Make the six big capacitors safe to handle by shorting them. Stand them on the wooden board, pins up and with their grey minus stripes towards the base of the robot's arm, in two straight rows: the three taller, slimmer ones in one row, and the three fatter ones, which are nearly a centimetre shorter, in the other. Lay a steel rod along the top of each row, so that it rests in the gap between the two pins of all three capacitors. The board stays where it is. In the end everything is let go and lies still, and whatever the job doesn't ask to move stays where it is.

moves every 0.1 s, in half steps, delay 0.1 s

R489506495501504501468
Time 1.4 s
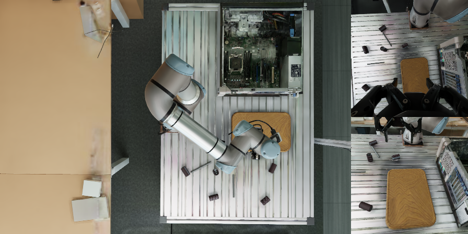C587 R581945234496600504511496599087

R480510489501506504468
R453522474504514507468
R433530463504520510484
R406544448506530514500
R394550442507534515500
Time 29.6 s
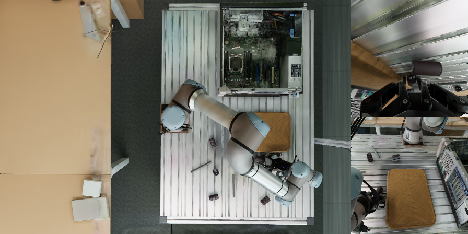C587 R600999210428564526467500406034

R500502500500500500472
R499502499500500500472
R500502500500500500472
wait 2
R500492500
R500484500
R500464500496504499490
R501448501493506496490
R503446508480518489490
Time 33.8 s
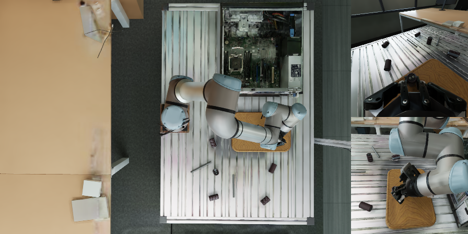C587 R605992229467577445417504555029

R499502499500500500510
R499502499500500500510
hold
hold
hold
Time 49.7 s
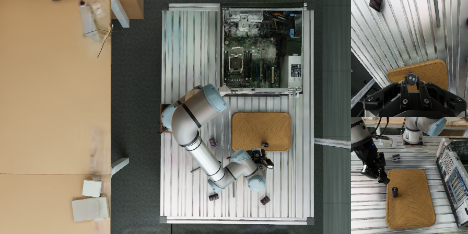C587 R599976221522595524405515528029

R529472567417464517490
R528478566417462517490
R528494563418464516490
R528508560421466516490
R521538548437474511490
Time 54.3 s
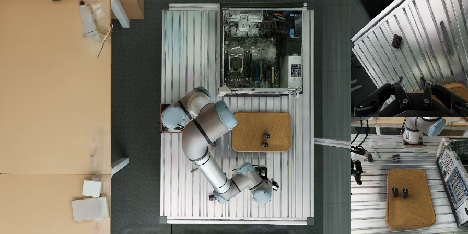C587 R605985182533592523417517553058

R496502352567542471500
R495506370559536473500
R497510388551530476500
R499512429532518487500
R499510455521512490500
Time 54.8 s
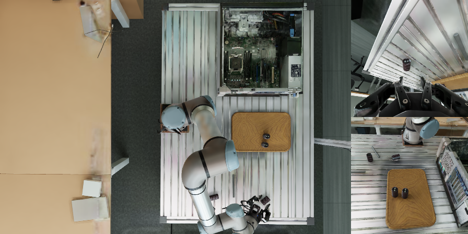C587 R604986156556569546435503576058

R501506484507504496500
R500502492
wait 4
R503510500500498500500
R507518501
R514540505500494500500
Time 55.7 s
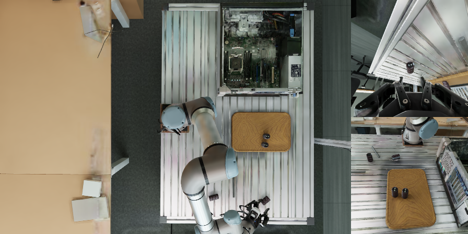C587 R605988152560564548437500578058

R519556507500494500500
R519562510
R514554508
R510534507
R506520506
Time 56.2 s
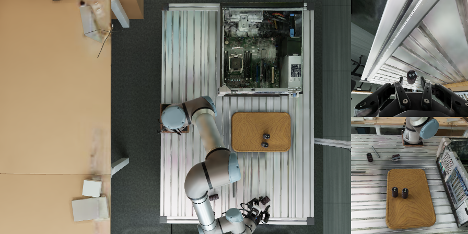C587 R608999154559564550435500576058

R503508503500500500460
R501506501500500500460
R501504501500500500460
R501502501500500500460
R501500501500500500468
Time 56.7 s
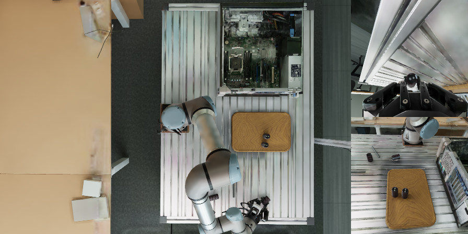C587 R608999154559564549435501576032

R501500501501500501468
R500500500501500501468
hold
hold
hold
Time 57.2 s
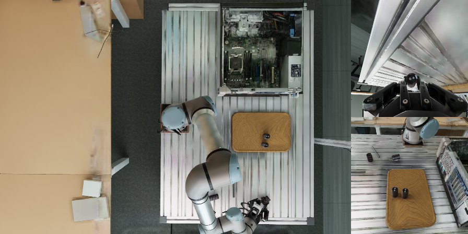C587 R608999154558564550435500576032

R500494500
R499486501
R493476521490498507490
R485468538483498514490
R474470575469496529490
R465474597462494536490
R457480622453492543490
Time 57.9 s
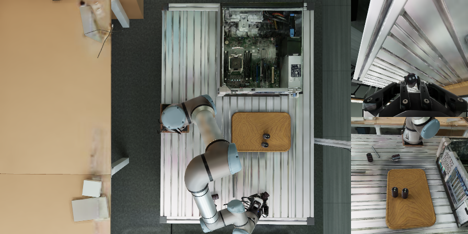C587 R605997163549576542434502575032

R453482627450492546490
R451484634449492548490
R451482634449492548490
R450482635450492546490
R450480632448492545490
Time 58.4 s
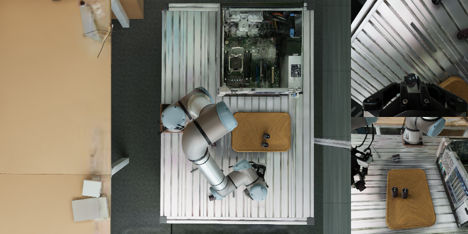C587 R594993193514599509427504569032

R451480631448492545490
R453482632447490546490
R453488632449492548490
R450492632450492546490
R458500612457494539490
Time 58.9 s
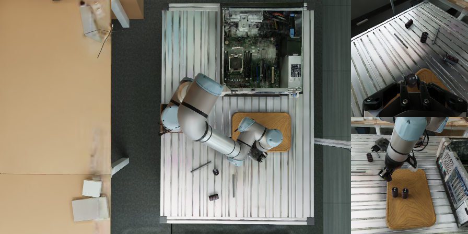C587 R583990223478592468421503562032

R465504594462494533490
R480508558476496522490
R487508537485498513490
R496506513494500506490
R499502507
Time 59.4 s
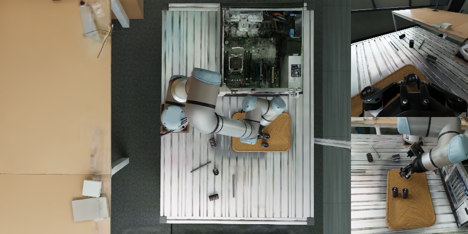C587 R577991239463577448419500559032

hold
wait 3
R499502499499498499490
R499508499497496497490
R497512500497494497490
R497514500
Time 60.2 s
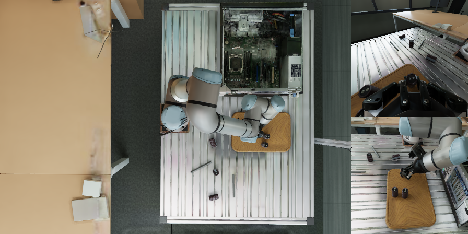C587 R577992240463576447418501558032

R497512500
R499510499
R499506499
hold
R499502499500500500514
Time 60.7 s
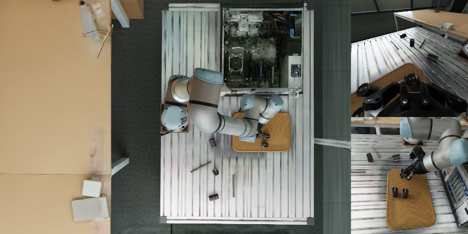C587 R577994240464576446418502557032

R499502499500500500509
R499502499500500500509
hold
hold
hold
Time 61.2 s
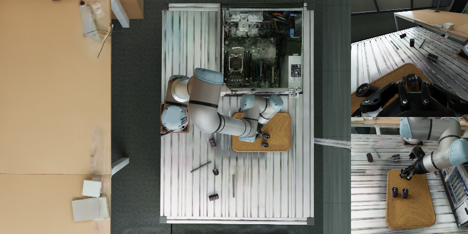C587 R576994239464576446418502557041

hold
R500492500
R500484500
R494468494
R493458487
R474454464506500497517
R458458446508500494517
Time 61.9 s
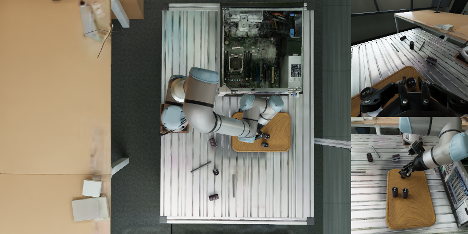C587 R575989238464576446418502557041

R436468416514502491517
R426478401514504491500
R415484387515504490500
R415486387515504490500
R415488387517502488500
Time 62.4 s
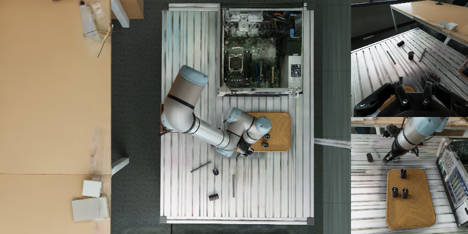C587 R560983217468584455419501558058

R416492388515502490500
R428500405513502490500
R439506422510504493500
R462510450507502496500
R475508468506500497500
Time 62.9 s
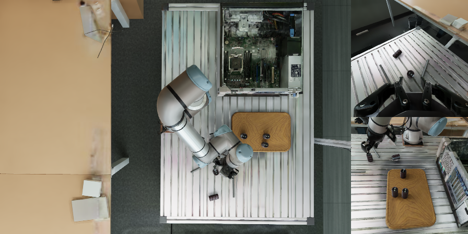C587 R543982195474590465420500560058

R491506489
R497502497
hold
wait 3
R501510499499504499500
R501520496499508499500
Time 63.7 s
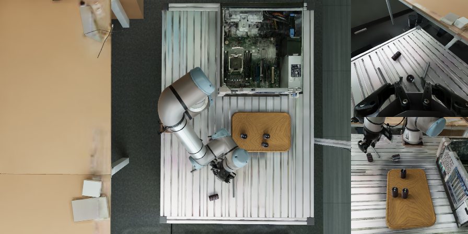C587 R541984193475591466420500560058

R500546492500512500500
R497562492500512500500
R496566490500508500500
R493558493
R496536496
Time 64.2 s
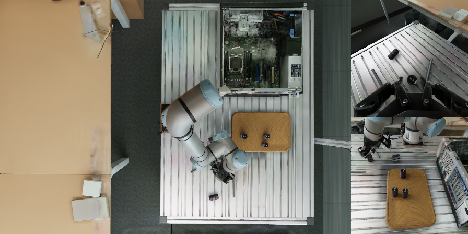C587 R541995191473591468425501566058

R496522499
R499508499500500500460
R499506499500500500460
R500502500500500500460
R499502501500500500460
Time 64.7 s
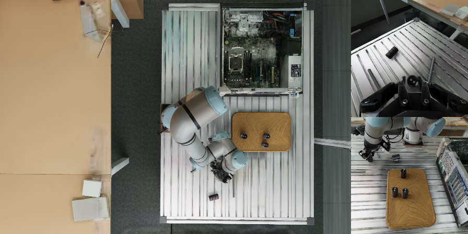C587 R540998191473591468425501566037

R499502501500500500468
R499502501501500501468
R499502501501500501468
hold
hold
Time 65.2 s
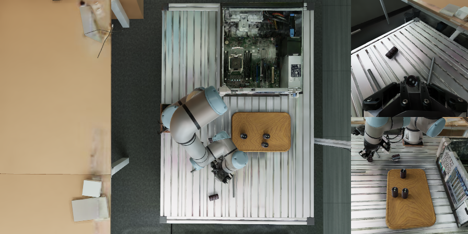C587 R540998190472591468425500566032

hold
R500494503
R501486504
R513470521500492500490
R526460533500482500490
R548452566501466499490
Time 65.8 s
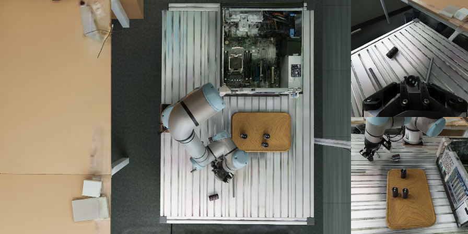C587 R541995193473591468423500564032

R560452588501458499490
R573448609501450499490
R574446613500446500490
R578442615500444500490
R578436612500444500490
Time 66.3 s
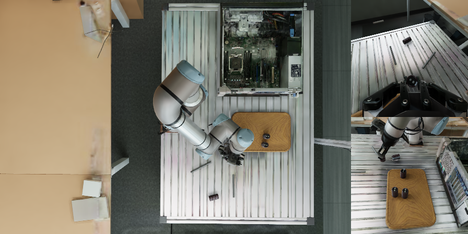C587 R556984214486591461406500533032

R580444613500446500490
R578452617500444500490
R576480615499446499490
R573496609499448499490
R560534585499460499490
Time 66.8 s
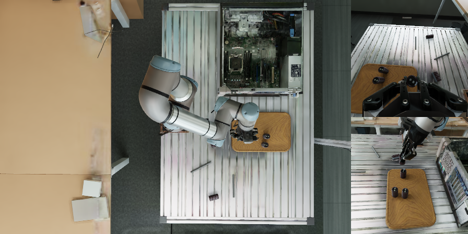C587 R573974240504591459401500490032

R546556564499470499490
R523574534500484500490
R510574518500492500490
R501558504
R500542503
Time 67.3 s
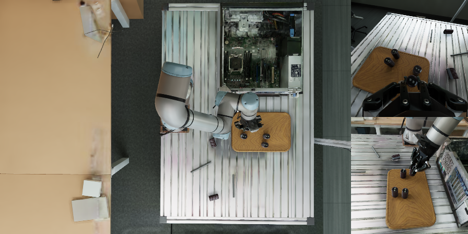C587 R580987251512591460404500472032

R500518500
R500508500
hold
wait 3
R500504500
R500508500
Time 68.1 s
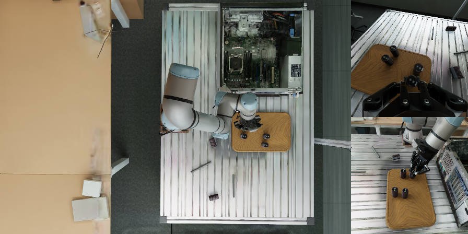C587 R580991251512591460404500472032

R499512499
R499514499
R499512499
R500508500
hold
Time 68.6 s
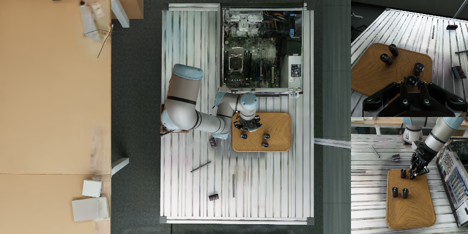C587 R580993251512591460404501472032

hold
R500502500499502501514
R500502500499502501508
R500502500500502500508
hold
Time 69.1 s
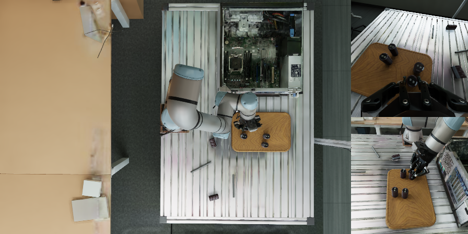C587 R580994251511591459404500473039

hold
hold
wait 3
R500490500
R500482500
R499458499501500501500
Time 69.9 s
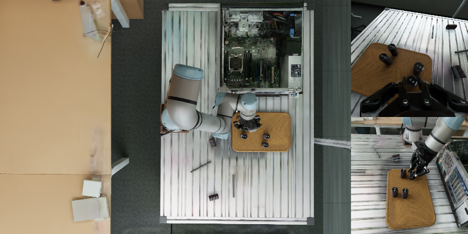C587 R580992251511591459404500473040

R499446499
R484438490517498505517
R471446484531498508517
R441466466557498516517
R421486458570498520500
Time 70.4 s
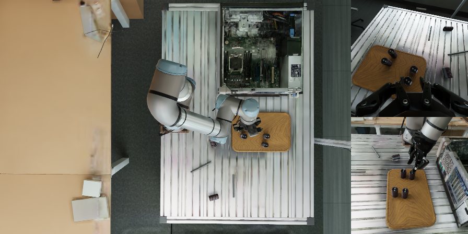C587 R576982249507596472404499472055

R396506441582498524500
R386512437585498524500
R379518430587498525500
R377522429587498525500
R399522441580498521500
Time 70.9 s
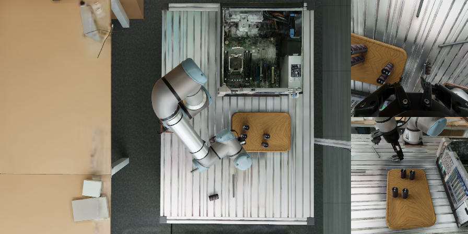C587 R549984234486590542405499470058

R417522453572500520500
R454516475553500515500
R474512486537500511500
R494504497516498504500
R497502497507500501500
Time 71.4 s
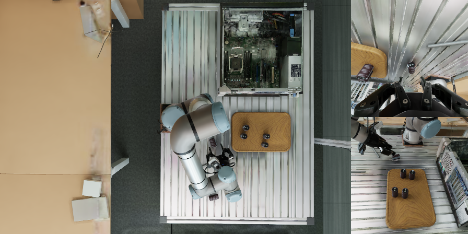C587 R538987228477565572405501470058

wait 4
R499510504500498500500
R499520507
R496542516500494500500
R495556520500494500500
R493560521500494500500
